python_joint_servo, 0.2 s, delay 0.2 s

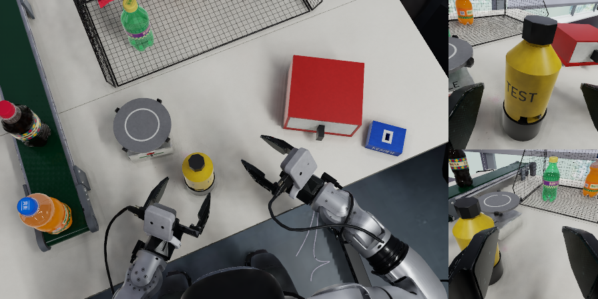R joints 1 -55 4 -38 53 13 7, 285 -109 164, 79 60 -11, 60 -80 -1, 54. L joints 3 34 -20 -43 -33 24 5, 258 29 116, 79 -60 -15, -59 -80 10, 81. Camera 78 4 941, 28 -7 -96, -25 -97 0
right.servo_j([0.024, -0.957, 0.072, -0.659, 0.933, 0.224, 0.118])
right.gripper.move(0.054)
left.servo_j([0.046, 0.597, -0.357, -0.756, -0.580, 0.418, 0.094])
left.gripper.move(0.081)

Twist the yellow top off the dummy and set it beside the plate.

right.gripper.move(0.055)
left.servo_j([0.057, 0.615, -0.366, -0.372, -0.513, 0.085, -0.256])
